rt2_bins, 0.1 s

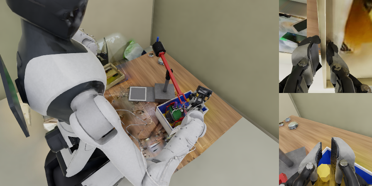R 566 -293 252, 84 53 -7, 52 -84 -16, 14. L 214 420 57, -2 0 -100, 11 -99 -1, 8. Camera -6 -477 919, 35 47 -81, 80 -60 0

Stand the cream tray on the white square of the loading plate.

0 128 128 128 128 128 128 236 132 117 130 128 127 135 255
